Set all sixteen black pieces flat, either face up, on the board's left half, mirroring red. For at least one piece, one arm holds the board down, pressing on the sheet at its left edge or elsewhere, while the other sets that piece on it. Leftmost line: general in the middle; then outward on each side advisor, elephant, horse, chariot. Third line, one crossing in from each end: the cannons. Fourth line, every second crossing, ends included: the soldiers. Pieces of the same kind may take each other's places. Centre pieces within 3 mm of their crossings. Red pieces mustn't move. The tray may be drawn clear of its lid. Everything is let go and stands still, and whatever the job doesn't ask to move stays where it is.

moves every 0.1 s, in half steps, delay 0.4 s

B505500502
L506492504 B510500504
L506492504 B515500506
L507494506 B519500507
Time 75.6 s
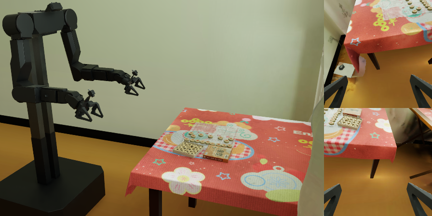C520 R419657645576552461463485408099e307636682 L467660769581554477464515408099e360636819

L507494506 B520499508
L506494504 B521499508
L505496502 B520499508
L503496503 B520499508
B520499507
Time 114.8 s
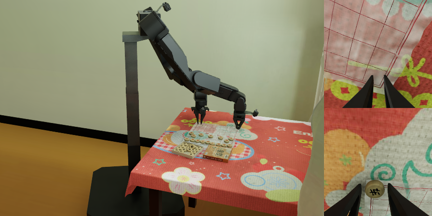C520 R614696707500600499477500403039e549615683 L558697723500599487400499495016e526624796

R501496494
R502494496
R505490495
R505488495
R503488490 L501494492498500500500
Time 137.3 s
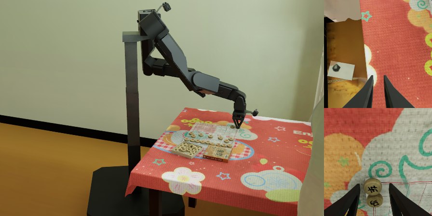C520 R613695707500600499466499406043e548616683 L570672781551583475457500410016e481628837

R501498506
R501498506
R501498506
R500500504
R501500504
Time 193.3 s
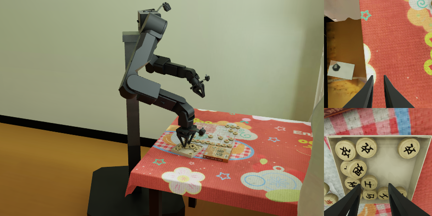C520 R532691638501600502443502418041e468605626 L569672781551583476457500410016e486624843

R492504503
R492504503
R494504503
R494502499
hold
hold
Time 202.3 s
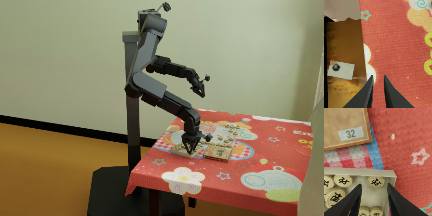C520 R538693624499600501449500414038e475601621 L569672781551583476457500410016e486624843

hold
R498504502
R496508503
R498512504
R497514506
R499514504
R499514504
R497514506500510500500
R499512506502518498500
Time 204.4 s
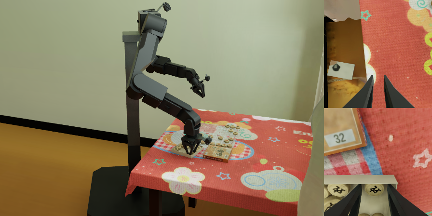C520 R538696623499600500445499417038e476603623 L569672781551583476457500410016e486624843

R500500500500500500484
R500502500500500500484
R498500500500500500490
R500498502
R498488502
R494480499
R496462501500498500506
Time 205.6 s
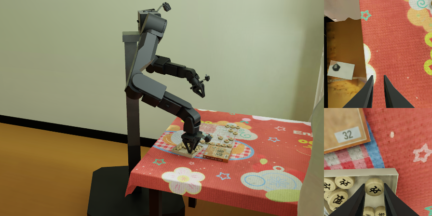C520 R537691625499600501442500418027e476603623 L569672781551583476457500410016e487624843

R614496632503482494500
R598506633504480499500
R591508628502480502500
R595506623500480500500
R594508615500480500500
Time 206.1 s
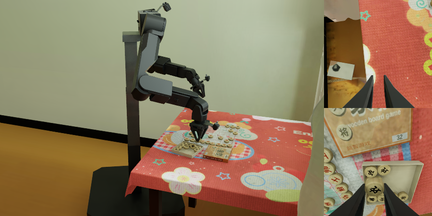C520 R554683644500600499446500416027e487607626 L569672780550583475457500410016e487624843

R585510609498480504500
R577512596498482504500
R574510588498484502500
R553528563496486503500
R538544549496488503500e556500549
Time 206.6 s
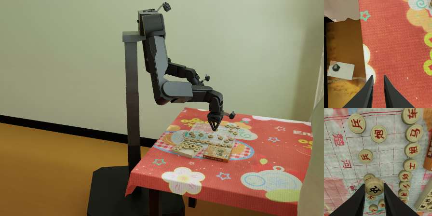C520 R575683672501600501460502408027e510616639 L569672780550583475457500410016e487624843

R513558522496492503500e532502532
R500558500495494505500
R493546491495498505500
R495534493
R500516500
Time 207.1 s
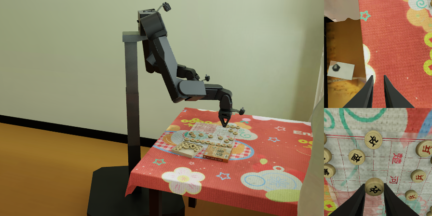C520 R591687691502600502471502404027e528619653 L569672780550583475457500410016e487624843

R500508500
hold
hold
hold
hold
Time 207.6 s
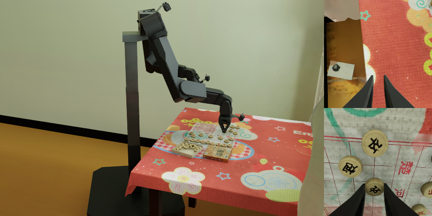C520 R590695691499600500472500404027e530620657 L569672780550583475457500410016e487624843

hold
hold
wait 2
R500500498500500500514
R500500498500500500514
R500500498500500500510
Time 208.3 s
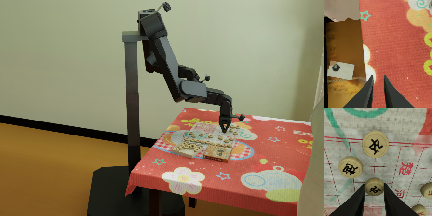C520 R590695691499600500473499404027e530620657 L569672780550583475457500410016e487624843

hold
hold
hold
R499494496
R497490494
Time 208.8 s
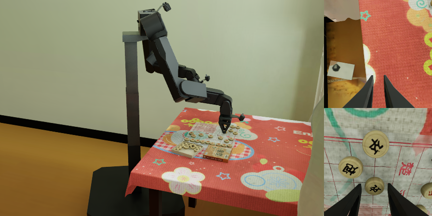C520 R590695691499600500473499404039e530620657 L569672780550583475457500410016e487624843

R499482496
R501474496
R497462492
R495450489
R477454471499496496500
R455464454501492496500
R428486434498482500500
R412502428498474502500e435466411
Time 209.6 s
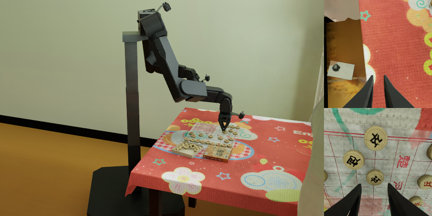C520 R589689691498600501472500404039e528618653 L569672780550583475457500410016e487624843

R416500429500464500500e439452410
R421494427498454500500
R412500430498448502495
R408504434498444504495
R408502428498440504493
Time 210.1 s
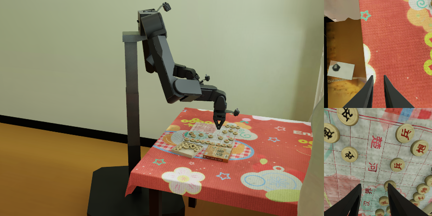C520 R578684678500600500490501400039e519611637 L569672780551583476457500410016e487624843

R413500426498436502500
R411502422496432503500
R411502422494430503500
R416502429496432503500
R418502431495432505500
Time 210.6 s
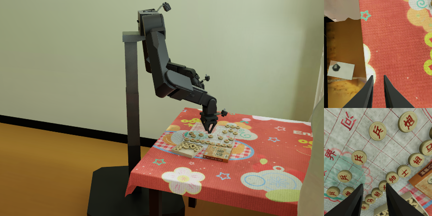C520 R560684663501600502541501409032e510595620 L569672780551583476457500410016e487624843

R425502438495434505500
R429502441495438505500
R434500447496444503500
R436500451496448503500
R447510461497454506500
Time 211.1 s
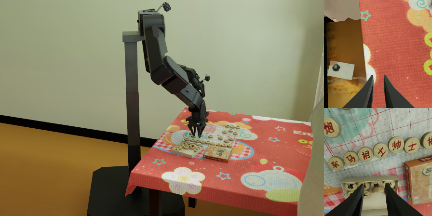C520 R544684648502600501588499452032e508578610 L569672780551583476457500410016e487624843

R456522468497460506500
R476530481499470504500
R488534486498478504500
R504532501500488500500
R507526507
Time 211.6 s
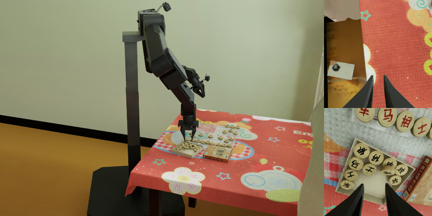C520 R534685639502600500600498493032e509571608 L569672780551583476457500410016e487624843

R504518501e493522505
R501514496e492516503
R502508502
R492506499
R490504499
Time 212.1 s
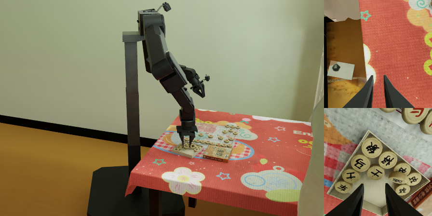C520 R532692637500600500600500507032e510575610 L569672780551583476457500410016e487624843

R492504499
R492504499
R496504499
hold
hold
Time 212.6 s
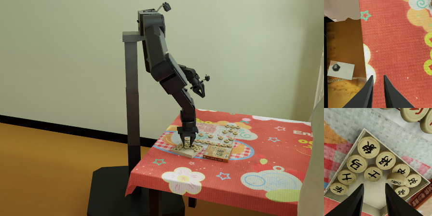C520 R533693637501600500600499507032e509576610 L569672780551583476457500410016e487624843

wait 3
R500504502
R498508502
R500512502
R498514498
R499512504498492500500
R498508512498484500500
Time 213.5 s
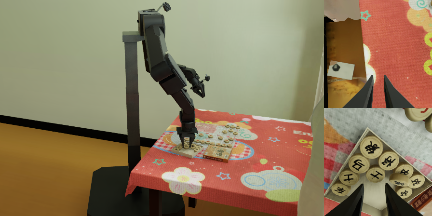C520 R533693637500600500600500507032e509577610 L569672780551583476457500410016e487624843

R501502522502488500500
R502500529
R509496521
R508496519
R506496513
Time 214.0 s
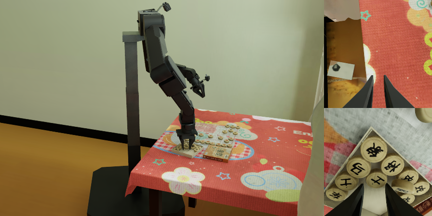C520 R532696637501600498599499513032e509580611 L569672780551583476457500410016e487624843

R507496511
R507496509
R507496509
R505496509
R501498504
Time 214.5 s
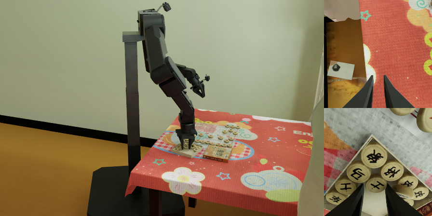C520 R532696639500600499599500514032e509580611 L569672780551583476457500410016e487624843

hold
hold
hold
R499500504
R497500508
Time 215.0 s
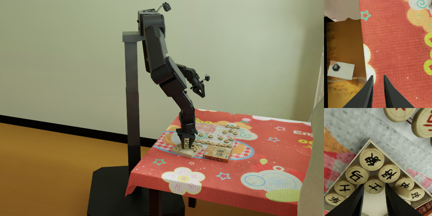C520 R533696640501600500599499515032e509580612 L569672780551583476457500410016e487624843

R497500508
R497502506
R498502504
R498502502
R498502502
R498502504
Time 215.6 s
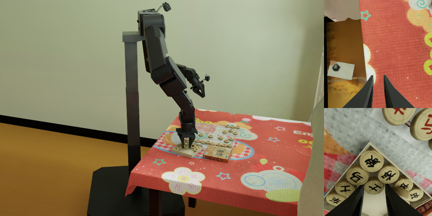C520 R533696641501600500599499515032e509580612 L569672780551583476457500410016e487624843

R498502502
R496502503
R496502501
R496502501
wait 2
R500502498500500500491
R501504496500500500491
R499500494498500500494
R497498496
R499490494
R499480492
R500466488500500500506
R503454476
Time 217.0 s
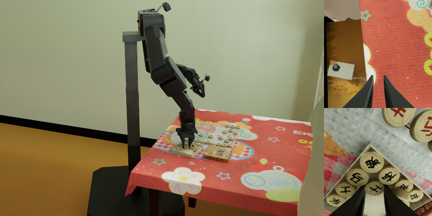C520 R533696641501600500599499515027e509580611 L569672780551583476457500410016e487624843

R519442494496502499500
R537434523496504499500
R577456578501516496500
R609478609501526492500
R618500632505538491500
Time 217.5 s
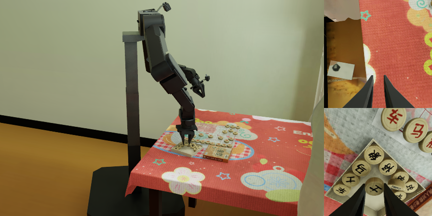C520 R532690641500600500599500514027e510578611 L569672780551583476457500410016e487624843

R604504630505550495500
R606502606499560494500
R608498606501566494500
R603500614502570496500
R600500615502572496500
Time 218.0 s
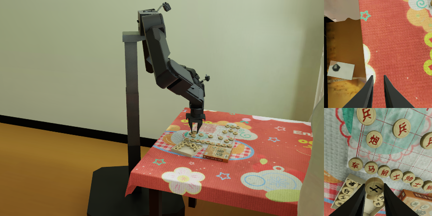C520 R546684664497600499600503491027e514587616 L569672780550583475457500410016e487624843

R597500609502570496500
R594500605502568498500
R584502587500564498500
R579502580500562498500
R558524552498552500500
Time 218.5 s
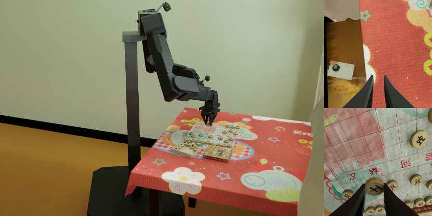C520 R569684693499600499577500436027e521610636 L569672780550583475457500410016e487624843

R545546530498542500500e532514569
R528556500496530501500e523504539
R520554484496518503500
R518538482496510503500
R517522492498504504500
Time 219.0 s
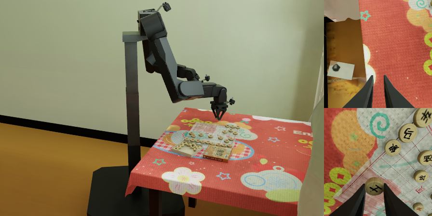C520 R585686716500600502536502407027e528623661 L569672780550583476457500410016e487624843

R521504495
R517498490
R509500491
R505502491
R505502491
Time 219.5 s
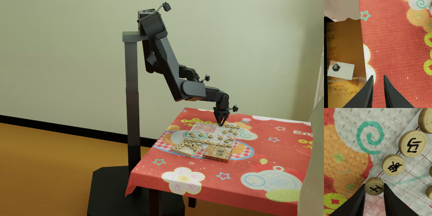C520 R589695716499600500526500403027e532624668 L569672780550583476457500410016e487624843

R505502493
R505500495
R504498497
R504498497
R502500496
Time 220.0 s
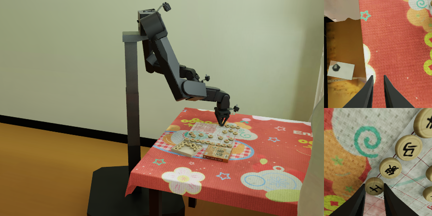C520 R589695715499600500525500403027e533623668 L569672780550583476457500410016e487624843

hold
hold
R504500497498502498500
R507500495497504496500
R507500495
R502500496
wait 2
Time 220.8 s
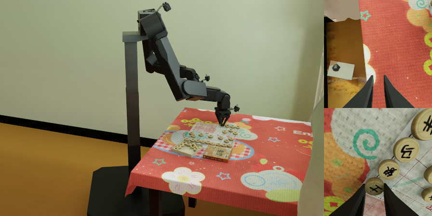C520 R590695715500600499525500403027e533623668 L569672780550583476457500410016e487624843

R502500500
R502500500500498498500
hold
hold
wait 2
R500500502500500500515
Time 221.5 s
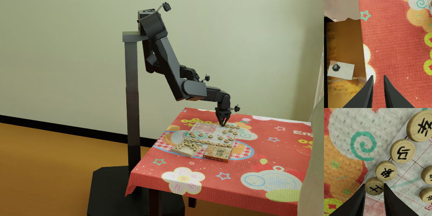C520 R591695714501600499524499403027e533623668 L569672780550583476457500410016e487624843

R500502502500500500515
R498502500500500500511
hold
hold
hold
hold
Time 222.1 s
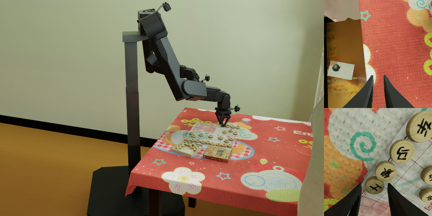C520 R591695714501600499524498403039e533623668 L569672780550583476457500410016e487624843

R498492498
R498482498
R498458498
R499438492
R475448446502502496500
R445466406502504498500e447480394
R414494370500514502495e421476377
R415500364498520502495
R413500382506526501487
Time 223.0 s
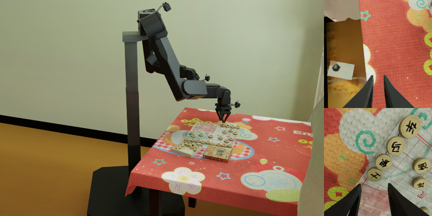C520 R591685713503600500524499403040e529621661 L569672780551583476457500410016e487624843

R421496383506532499490
R420494372504538501490
R420494370504542501500
R423496379504542501500
R425496383504542503500e410458450
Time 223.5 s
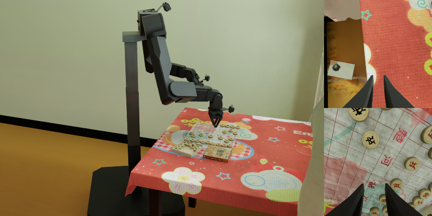C520 R574685685501600501506501400028e513617641 L569672781551583476457500410016e486624843

R434498392504542501500e420462463
R441496397502538500500
R448506419502532502500
R457516432502528502500
R479532461502522502500
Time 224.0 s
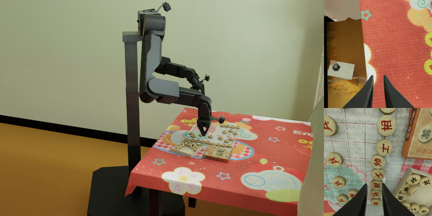C520 R556685655502600506469506405022e490609627 L569672781551583476457500410016e486624843

R488546480499516504500
R495544505503508504500
R505530509
R506516503
R499512506
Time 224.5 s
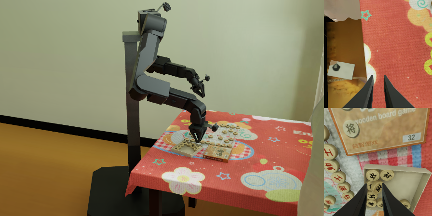C520 R548687639504600505447507415022e479605624 L569672781551583476457500410016e486624843

R497508510
R498508512
R498506512
R498506512
R499506508
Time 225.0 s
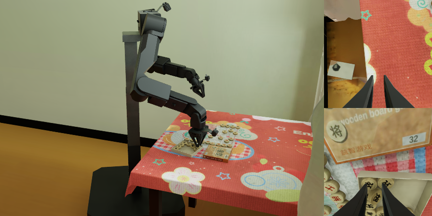C520 R548691638504600506445507417022e480608626 L569672781551583476457500410016e486624843

R499504504
hold
hold
hold
R502500502500498498500
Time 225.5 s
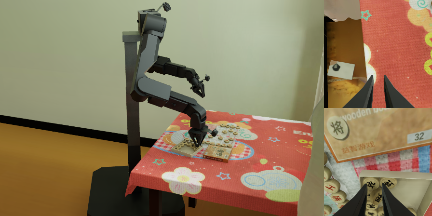C520 R548692639503600506445507417022e480608626 L569672781551583476457500410016e486624843

R505500505501496496500
R503500504
hold
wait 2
R498502502
R498506502
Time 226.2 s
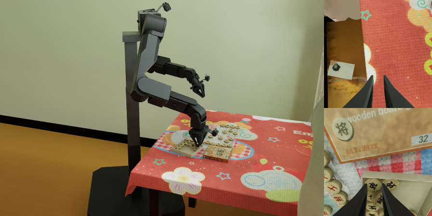C520 R549692640505600507447508416022e480608626 L569672781551583476457500410016e486624843

R496508501
R496510499
R495512495
R491512495
R493508495
R493506495
R491504491497502504511
R488504486495502505511
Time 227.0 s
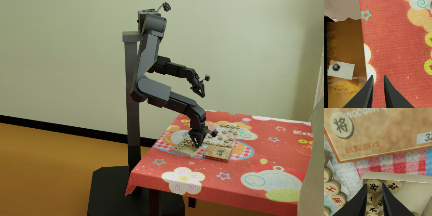C520 R549694640505600507447509416022e480609627 L569672781551583476457500410016e486624843

R486504484496502503517
R486504484496500503512
R492502487497500504508
R494502487
R497494490
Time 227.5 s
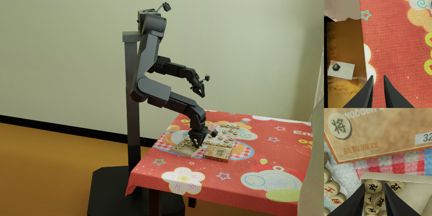C520 R548694640505600506447508416031e480609627 L569672781551583476457500410016e486624843

R501488490
R499480492
R499474490
R495480479496498499495
R482490465496500501495
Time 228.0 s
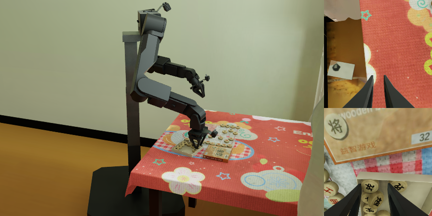C520 R548694639504600506446507416039e480608627 L569672781551583476457500410016e486624843

R470498456494502503504
R472496452493504505507
R481502463491506505505
R486508470492506503500
R488510480494504503500
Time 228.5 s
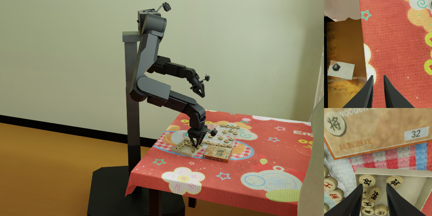C520 R546692638502600505446506416036e480607625 L569672781551583476457500410016e486624843

R490508481496504503500
R494504485
R495502489
R495500491
R497500492
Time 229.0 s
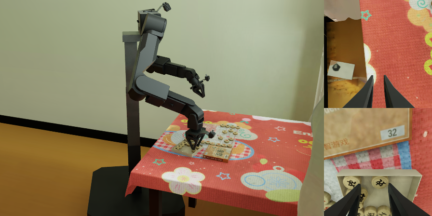C520 R543692633501600502444502417041e478606624 L569672781551583476457500410016e486624843

R497500494
R499500494
hold
hold
hold
hold
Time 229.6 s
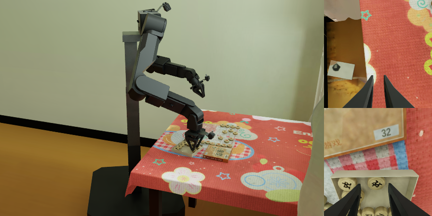C520 R543693632500600501443501418041e478606624 L569672781551583476457500410016e486624843

R500504500
R500508500
R500510500
R500514500
R501514504
R505512505
R509506507
R507504507
R507504509
R505504509
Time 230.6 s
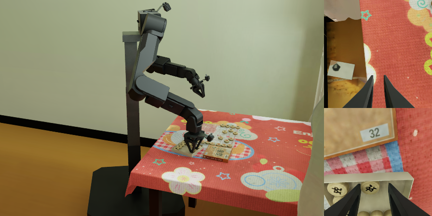C520 R541695630499600500442499418041e478606625 L569672781551583476457500410016e486624843

R507502509
R507502511
R505502509
R503502504
hold
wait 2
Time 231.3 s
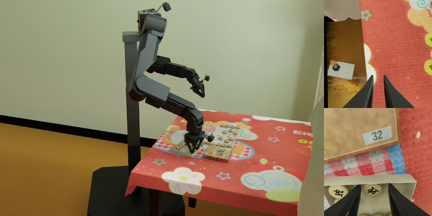C520 R542696631499600500442500418041e479607625 L569672781551583476457500410016e486624843

hold
hold
R498502500498500500481
R498502500500500500481
R498498502502500502489
R499494496
